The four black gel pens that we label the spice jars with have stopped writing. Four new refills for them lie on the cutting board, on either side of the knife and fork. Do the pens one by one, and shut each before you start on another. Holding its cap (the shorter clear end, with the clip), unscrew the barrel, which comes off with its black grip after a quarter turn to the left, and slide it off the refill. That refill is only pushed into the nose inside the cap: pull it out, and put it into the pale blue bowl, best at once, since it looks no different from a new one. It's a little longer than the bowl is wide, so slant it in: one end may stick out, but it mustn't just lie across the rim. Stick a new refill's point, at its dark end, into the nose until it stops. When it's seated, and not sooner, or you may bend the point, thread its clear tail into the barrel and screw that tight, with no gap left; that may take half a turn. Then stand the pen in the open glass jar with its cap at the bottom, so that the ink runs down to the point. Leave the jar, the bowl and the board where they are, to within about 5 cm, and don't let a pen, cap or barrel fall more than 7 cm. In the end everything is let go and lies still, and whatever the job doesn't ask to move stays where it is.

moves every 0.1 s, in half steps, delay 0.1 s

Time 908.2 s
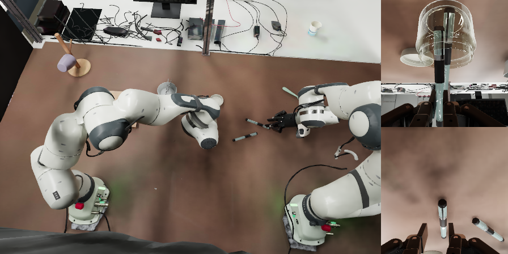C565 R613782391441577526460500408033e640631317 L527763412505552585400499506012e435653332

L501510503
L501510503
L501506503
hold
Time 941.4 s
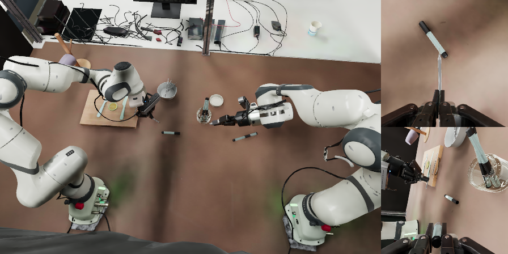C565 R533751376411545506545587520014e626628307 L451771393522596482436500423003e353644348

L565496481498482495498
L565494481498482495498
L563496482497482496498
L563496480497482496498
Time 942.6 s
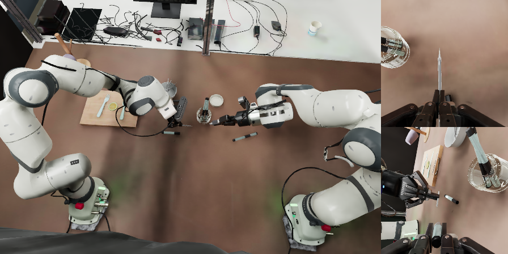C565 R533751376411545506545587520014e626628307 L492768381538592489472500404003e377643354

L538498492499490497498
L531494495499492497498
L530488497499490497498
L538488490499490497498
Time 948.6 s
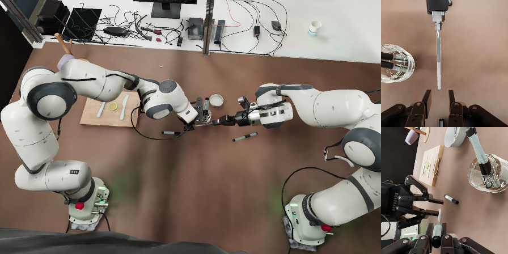C565 R533751376411545506545587520014e626628307 L506765377529596498493500400028e396638345

L429534507503500517500
L430534505503500517500
L429532507503500517500
L429532507503500517500
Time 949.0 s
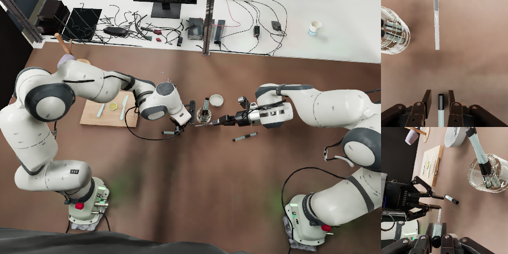C565 R533751376411545506545587520014e626628307 L493771378517599499493500400028e395636343

L455520505502500510500
L462518504501500507500
L460518505502500510500
L451522505501500512500
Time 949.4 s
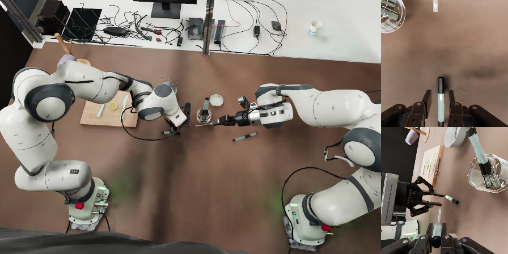C565 R533751376411545506545587520014e626628307 L484776378510600499493500400028e394636343

L471512504501500507500
L481514502502500505500
L483520503504500506500
L484524501501500507500
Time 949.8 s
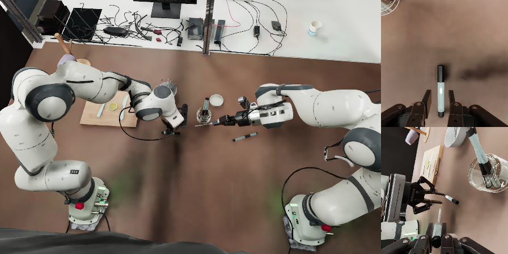C565 R533751376411545506545587520014e626628307 L479779379505600499493500400028e394636343

L488520501
L488516505500500504500
L487514504
L488516501502500505500
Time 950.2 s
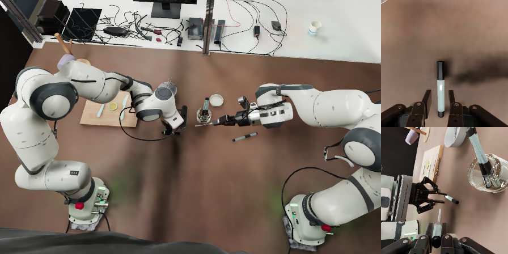C565 R533751376411545506545587520014e626628307 L478782379503600499493499400028e395637345

L490514502
L491510504
L494504504
L494502504
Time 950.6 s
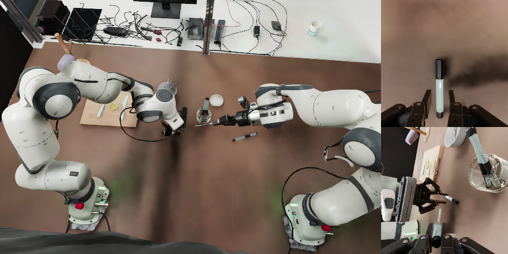C565 R533751376411545506545587520014e626628307 L476784379501600499493500400028e396638346

L495502502
L495502502
L496502500
L496502500
L496502500
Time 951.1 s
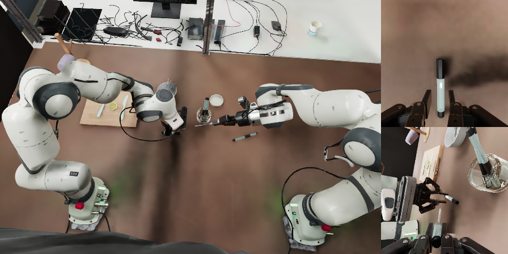C565 R533751376411545506545587520014e626628307 L476784379500600500493500400028e396638346

hold
hold
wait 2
L500512500
L500526500
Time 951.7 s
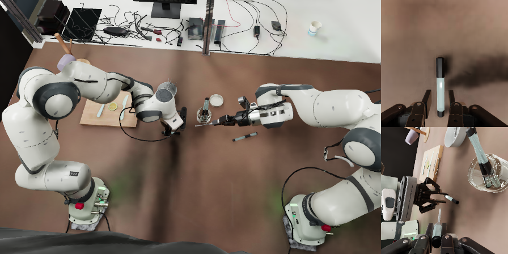C565 R533751376411545506545587520014e626628307 L476785379500600500493500400028e396638346

L501534498
L504532502
L502514505502500501472
L503504504502500501472
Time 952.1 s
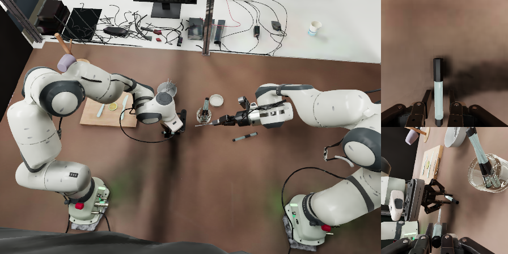C565 R533751376411545506545587520014e626628307 L475790379500600500493500400027e398641349

L502498501500500500475
L499498502500500500485
L499500502499500502488
L500500500499502502488
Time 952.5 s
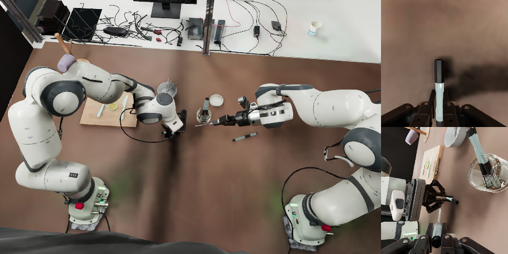C565 R533751376411545506545587520014e626628307 L476791379500600500493500400012e398642349

L509476500499502488488
L518454500498500472490
L530440497497500465490
L546446494497500470490
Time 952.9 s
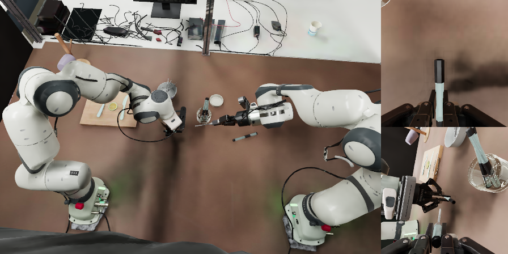C565 R533751376411545506545587520014e626628307 L479784380513599500493501400012e394640348

L571450488497502470490
L574452490497502470490
L559460494495502469490
L547470495495502469490
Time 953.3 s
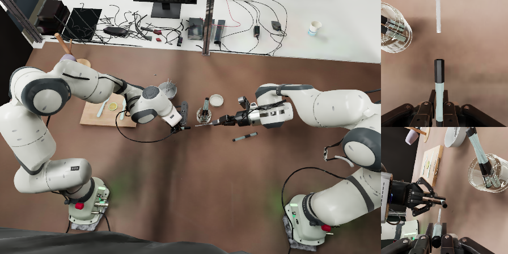C565 R533751376411545506545587520014e626628307 L493773378535594499493501400012e389639348

L525484495496500480490
L504496496
hold
hold
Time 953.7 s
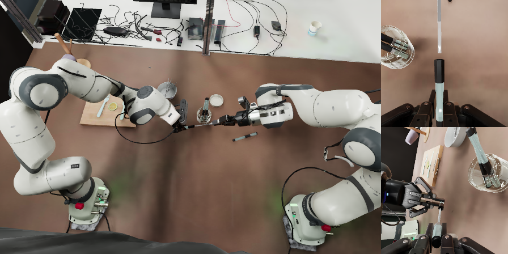C565 R533751376411545506545587520014e626628307 L497771378545589497493500400012e385641352

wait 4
L501498498
L504498497
L510494498
L516492499
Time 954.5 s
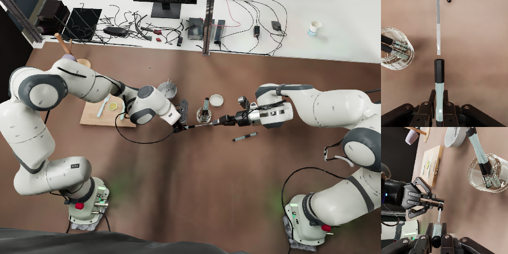C565 R533751376411545506545587520014e626628307 L498770377545589497493500400012e385641351

L521490497
L524490496
L535484497
L548476497
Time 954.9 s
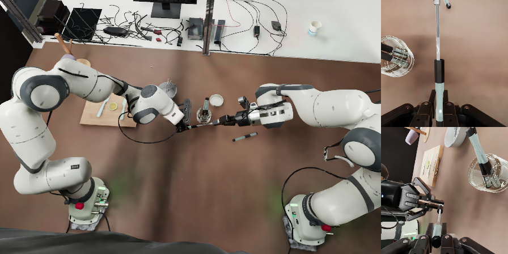C565 R533751376411545506545587520014e626628307 L502768377545589497493500400012e387641351

L558472495
L554476495
L531488500
L522492500
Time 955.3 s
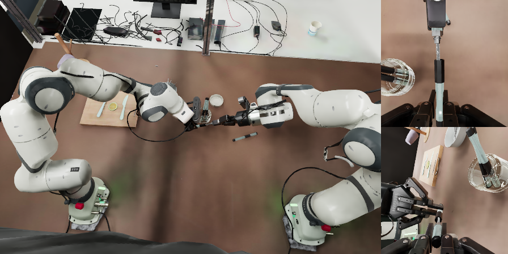C565 R533751376411545506545587520014e626628307 L513762376545589497493501400012e392641350

L525492499
L523492498
R500500500487508500490 L518494500
R500500500470514501490 L513496502
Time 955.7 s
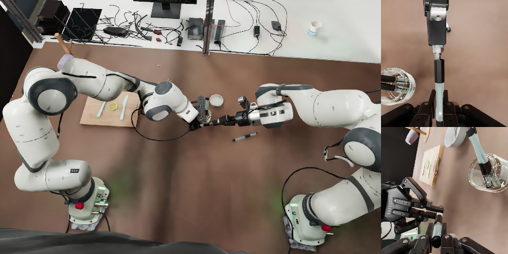C565 R533751376411545506545587520014e626628307 L517760376545589497493500400012e394641350

R498500499459520502490 L518494500
R498502499456522503490 L521492497
R496502498468516502490 L521492497
R494500499461520503490 L521490497
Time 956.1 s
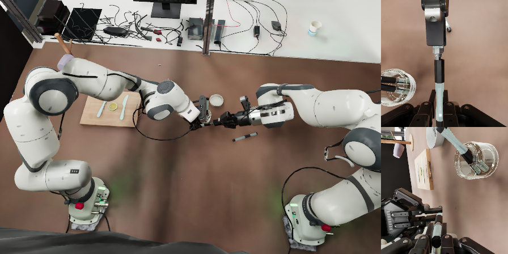C565 R534751376411546506544588486014e626628307 L518760376543590497493500400012e395641350

R492502498447526503490 L521490497
R490502497449524504490 L521490497
R490502497458520504490 L522490496
R492502498461520503490 L520490496
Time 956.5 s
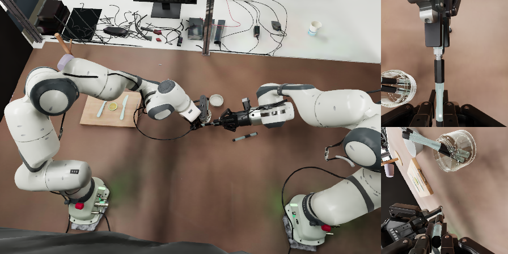C565 R534751376411546506537578449014e626628307 L519760376543590497493500400012e395641350

R491500500459520502490 L515494496
R491500500449526504490 L513494496
R491500500437532505490 L512494495
R491500500424538505490 L511496496
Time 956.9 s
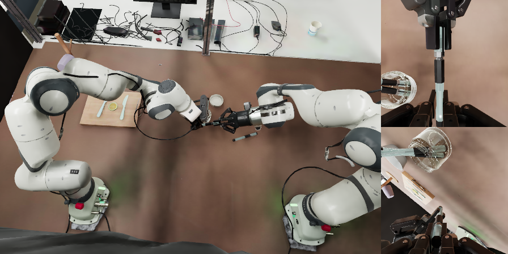C565 R534751376411546506525559423014e626628307 L519759376543590497493500400012e396642350

R491502500414544506490 L508498497
R491502500424538505490 L506498496
R493502501437532505490 L504498496
R493500501456522503490 L504498496
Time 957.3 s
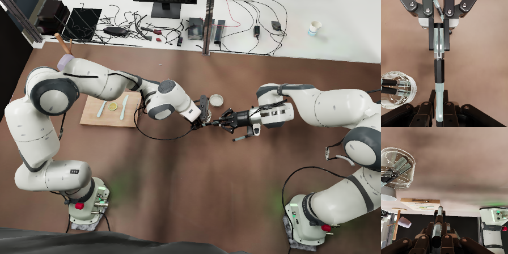C565 R534751375411545506496505400014e626628308 L519759376544590497493500400012e396642350

R495500502472514502490 L504498497
R494500504487508500490 L504500497
R495500502 L504500497
R495500502 L504500496
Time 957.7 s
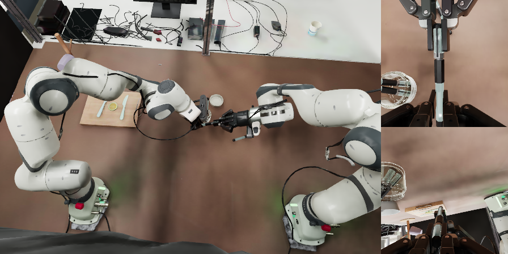C565 R534751375411546506484482403014e626628308 L519759376544590497493500400012e395642350

R495500502 L506500496
R496500503 L506498496
R496500503 L505498498
R496500503 L505498498
R495500502 L504498497
R495500502 L504498497
R495500502 L504498497
R495500502 L504498497
R496500503 L504498497
R496500503 L504498497
R496500503 L507496499
R496500503 L511494501
R495500502 L513494502
R495500502 L513492500
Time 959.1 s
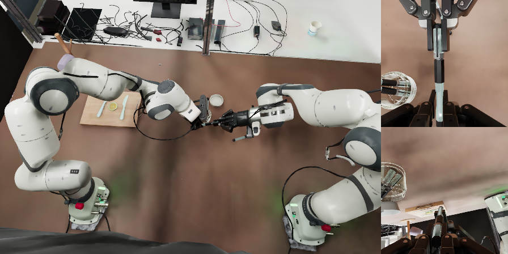C565 R534751376411546506484482403014e626628308 L519759376544590497493500400012e395642350

R493500501486506502490 L512494499
R493500501471514504490 L512494499
R491500500467516504490 L512494499
R491502500468516502490 L510494498
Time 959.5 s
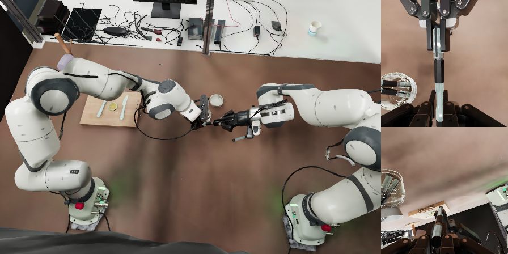C565 R534751376411546506477468408014e627628308 L520759376544590497493500400012e396642350

R491502500468516502490 L510494498
R491502500468516502490 L510496498
R491500500467518504490 L510494498
R490500502465518503490 L510496498
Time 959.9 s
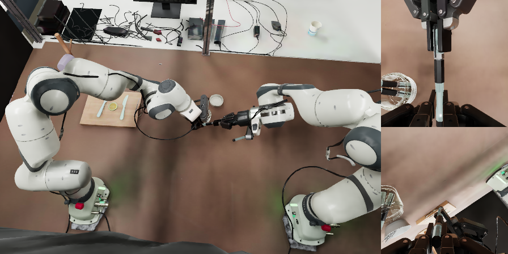C565 R534751376411546506467447422014e627628308 L520759376544590497493500400012e396642350

R490500502453524504490 L509496500
R492500503445528504490 L509496500
R492500503446528505490 L507496499
R490502502449526504490 L507498499
